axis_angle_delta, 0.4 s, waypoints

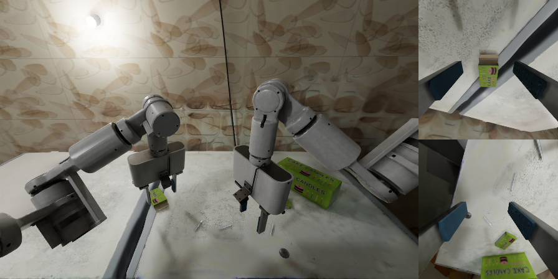R 392 -111 103, 0 0 -100, 89 46 0, 65. L 513 164 74, 13 10 -99, -60 80 0, 80. Base. Camera 50 1 504, 90 0 -44, 0 -100 -1

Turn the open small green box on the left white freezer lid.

right rotation: 0.61 0.28 0.74 0.1; gripper: 6.4
left position: 2.2 1.7 -0.9; rotation: 0.37 -0.58 -0.72 0.5; gripper: 7.2
